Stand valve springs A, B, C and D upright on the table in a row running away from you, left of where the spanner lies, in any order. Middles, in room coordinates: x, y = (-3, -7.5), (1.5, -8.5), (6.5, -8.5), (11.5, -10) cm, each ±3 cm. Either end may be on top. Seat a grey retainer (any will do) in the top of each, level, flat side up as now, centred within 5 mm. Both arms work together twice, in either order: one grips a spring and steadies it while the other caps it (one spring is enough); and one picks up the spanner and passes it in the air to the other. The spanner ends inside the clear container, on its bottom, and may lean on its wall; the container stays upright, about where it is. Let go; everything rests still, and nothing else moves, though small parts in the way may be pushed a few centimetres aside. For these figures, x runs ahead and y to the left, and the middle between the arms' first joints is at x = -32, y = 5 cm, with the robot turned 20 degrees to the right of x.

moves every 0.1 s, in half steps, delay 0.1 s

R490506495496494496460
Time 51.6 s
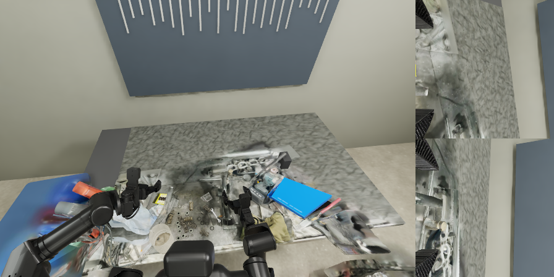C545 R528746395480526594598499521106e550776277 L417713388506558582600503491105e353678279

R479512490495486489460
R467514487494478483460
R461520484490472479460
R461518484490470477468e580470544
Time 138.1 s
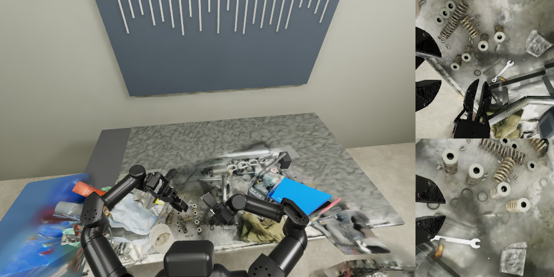C545 R497789364477596518572504569017e585716330 L460753364556580478575440472032e379697327

R504524543480514474500 L490496499496502482500e494504495
R506520543482514474500 L487502507
R505512531489508485500 L493500505
R508506527491506487500 L496502504
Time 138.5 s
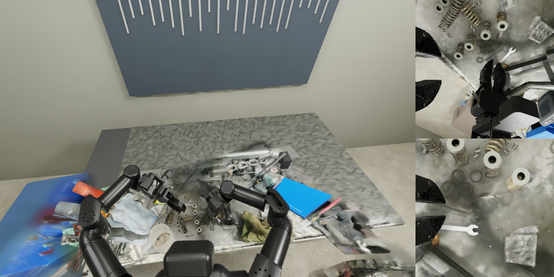C545 R498794371495600506579500562017e570715340 L459751363565572475567430474032e377698326

R510504523487508485500 L496504504e500480500
R508504525489508485500 L496504504e502474498
R510504523493506487500 L493502505
R511498515495504489500 L496504504
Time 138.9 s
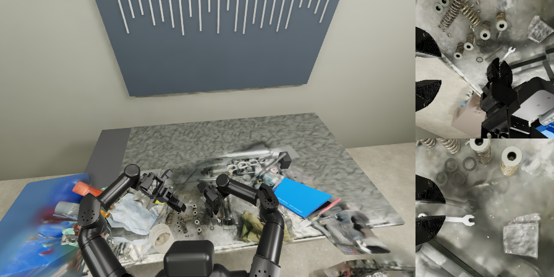C545 R500795375504600498581498558017e561711345 L459751363565572475567431473032e377696325

R511492509493504489500e469466513 L496504502
R511490509493504489500e469460513
R515490513495504489500 Le502472498
R511494509497504492500 Le504470498
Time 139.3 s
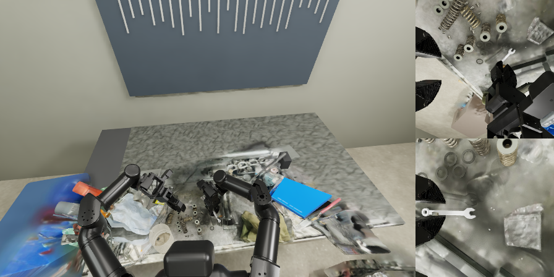C545 R502793377511599492583495556017e555707347 L458751363565572475567431473032e377695326

R505496507
Re494486501
Re496488502
hold
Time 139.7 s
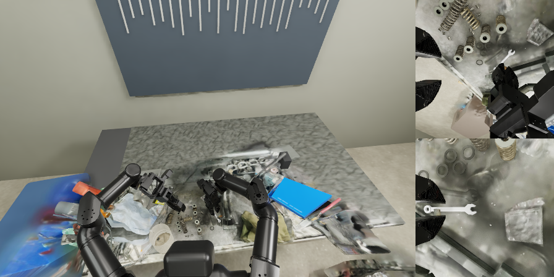C545 R503793377513599491584494554017e552705348 L458752363564573476568432473032e378692325

hold
hold
hold
hold
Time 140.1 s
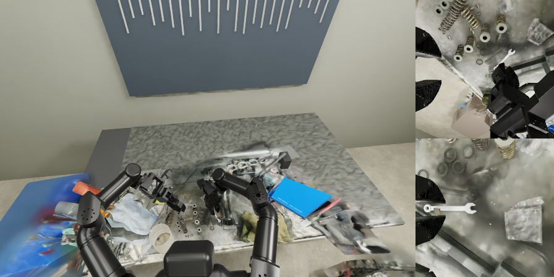C545 R503793378513599491584494554017e552704348 L458752363564573476568431473032e378692325

hold
R500526500
R500550500
R498546496
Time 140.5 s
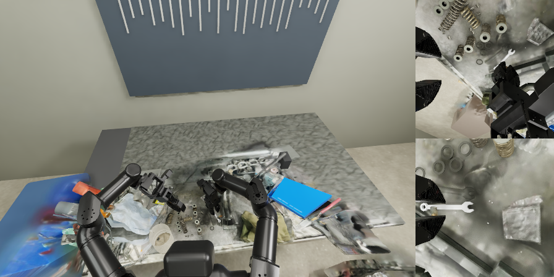C545 R503796378514599492583493555017e552705348 L458752363564573476568431473032e378692325

R496530496
R496516498
R498512498
R498506500
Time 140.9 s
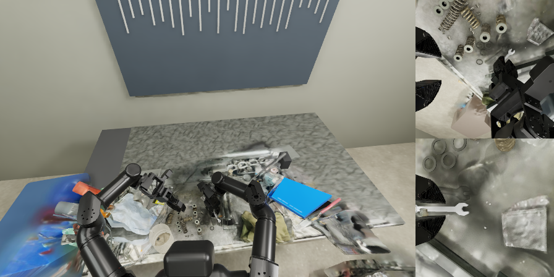C545 R503801378514599492583493555017e551709348 L458752363564573476568431473032e378692325

R500504498
R498502498500502502483
R498502498500502500483
R500502498498500500489
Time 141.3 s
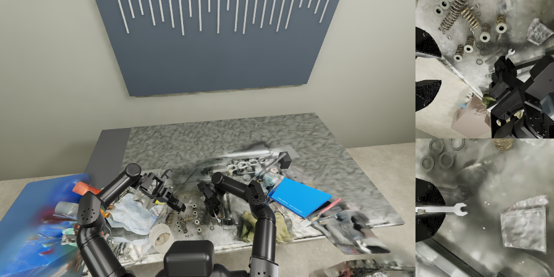C545 R502802378513599492584493554010e551710348 L458752363564573476568431473032e378692325

R500502498498500500491
R502502498500500500491
R500502498500500500491
R500484498
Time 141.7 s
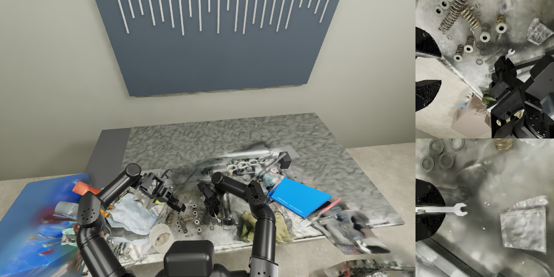C545 R502802378513599492584493554010e551710348 L458752363564573476568431473032e378692325

R500468498
R494452499506496505491
R488446497509492509491
R461438482512484519491
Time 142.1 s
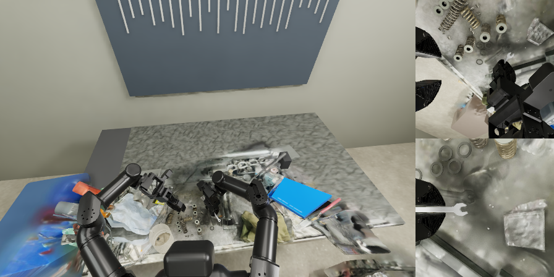C545 R502796377512599493583494555010e553707347 L458752363564573476568431473032e378692325

R438432470516478524491
R431434463518476526491e543478486
R433438464520476528491
R439444466520476528491
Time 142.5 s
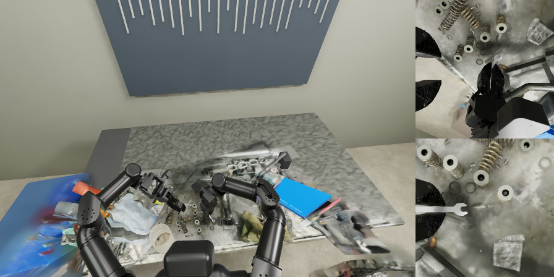C545 R490784371496600505575500567010e562703345 L458752363564573476568431473032e378692325

R441448464518476526491
R447454467516476526491
R450456471518476526491
R458460474518478526491
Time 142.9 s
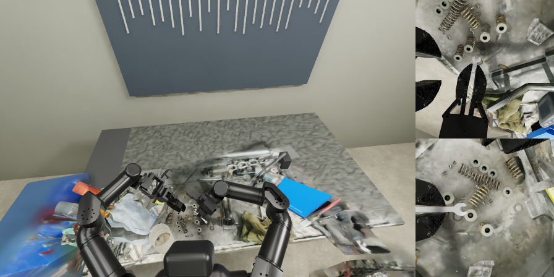C545 R479775365476596515562503579010e569704342 L458752363564573476568431473032e378692325

R460464474516478528491
R466470479516478526491
R472474481518476526491
R479480484518476526491
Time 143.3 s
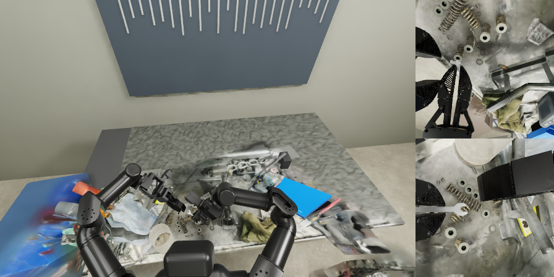C545 R471768361455587521547503588010e576708338 L458752363564573476568431473032e378692325

R487484487516478526491
R495492489509488515491
R501498494
hold
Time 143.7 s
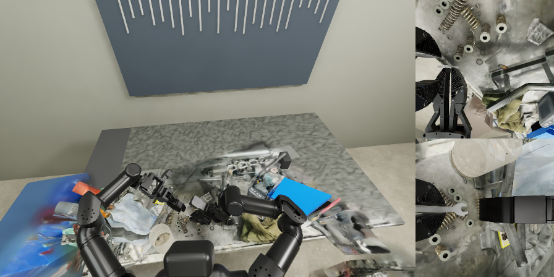C545 R469766359442578522536500593010e583714333 L458752363564573476568431473032e378692325

R500496502
R500496502
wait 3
L511512495
L519522492
L517526490
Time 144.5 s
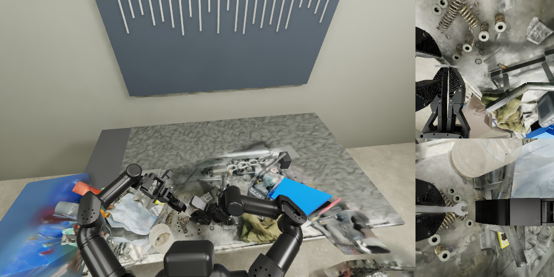C545 R469766359442578522536500593010e583714332 L460753363564573476567431473032e378692325

L513518493
L511514495e502490500
L509512495e502486500
L507512495
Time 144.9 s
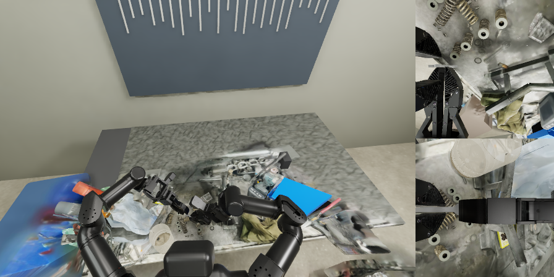C545 R469766359442578522536500593010e583714332 L463756361564572476567431473032e378693326

L509512495
L506510497
L504510496
L506508497
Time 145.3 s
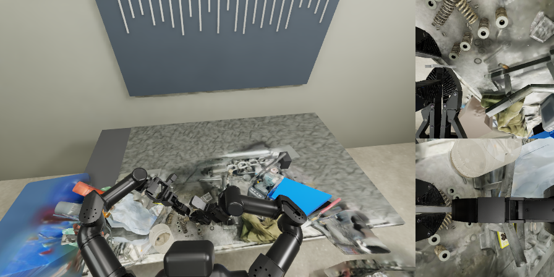C545 R469766359442578522536500593009e583714332 L464758361564573476567431473032e378692326

L504506496500500500467
L500504498498500500467e502492500
L498502500498500500477e502492500
L504496498500500500494
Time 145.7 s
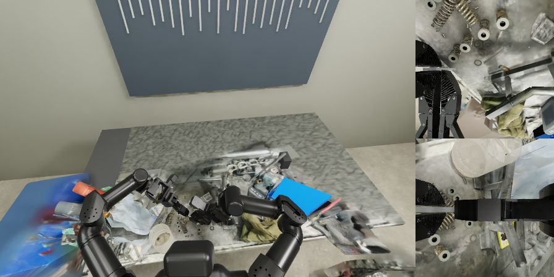C545 R469766359441578522536500593009e583714332 L464760361564573476568432473005e378692326

L504496498
L504496498
L502496498
L502496498
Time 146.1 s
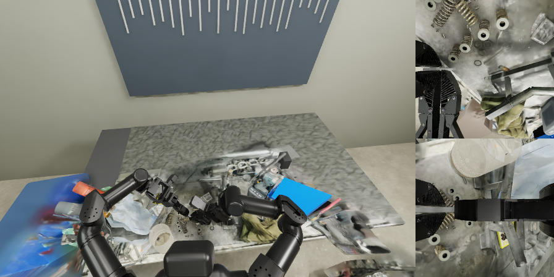C545 R469766359441578522536500593009e583714332 L464760361563574476568432473004e378691326

L502496498
L502496498
L502496498
L502496498
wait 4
R500502500500500500520
R500502500500500500520
R500502500500500500517
R502502504500502498508 L502498496
R504502504 L498504498
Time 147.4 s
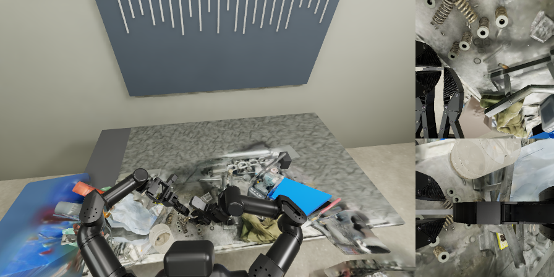C545 R469765359441578522536500593026e583714332 L465758360565572475567431473004e378691326

L489514507
L491510507
L493506505
R511488495 L487496507
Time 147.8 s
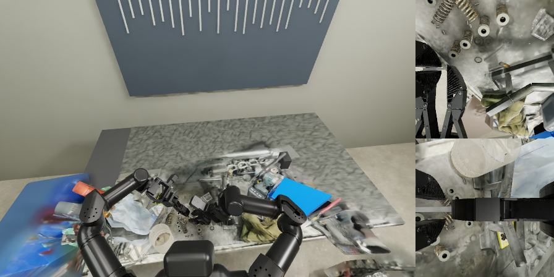C545 R469766359442578522536500593028e583713332 L465758360564573475567431473004e378691326

R521474492 L481484506
R549452496 L458462498501498506496
R572438499 L439444486505498511496
R575444509 L438446480507500511496
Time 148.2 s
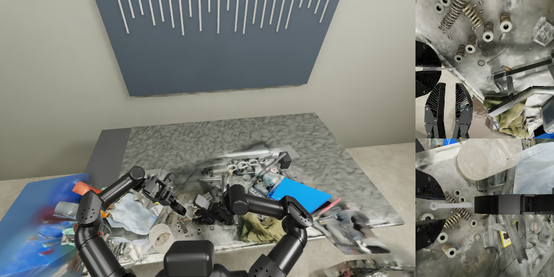C545 R476760357442579521536502593028e588710329 L459754360562575476570434473004e377688323

R567458512 L446454475505502509496e479444462
R565468514 L450460473503500508496e485444462
R541478510 L465474485503500506496
R528484507 L463474485501500506496
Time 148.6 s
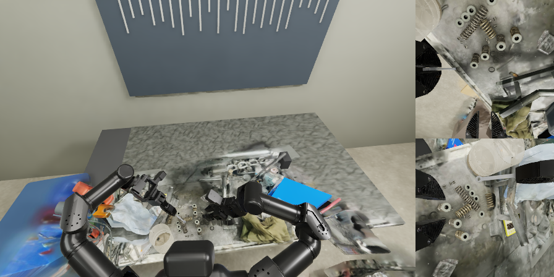C545 R489752359442578522536501593028e597705319 L448745355557579479574439471004e372678315

R528486503 L452468475503500508496
R531484507 L446460475505500509496e488452455
R518490504 L444468471503500508496e490452455
R504496500 L438474470505500511496
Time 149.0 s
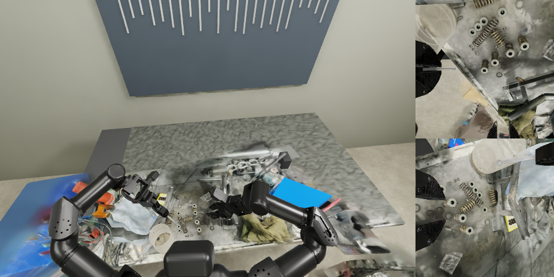C545 R495749360442578522536501593028e600703315 L439739350553582480577443470004e369672308

L438476470505500511496
L444480473503500508496
L456482478503500506496
L463488483e497478470
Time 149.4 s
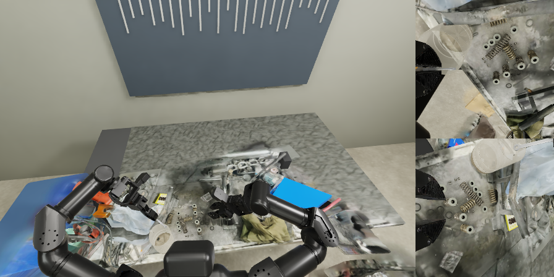C545 R495749360442578522536501593028e600703314 L427735345547586482580449469004e366667300

L471488483502500504496e500476474
L473490487501500506496
L481494488
L487502493502500502496
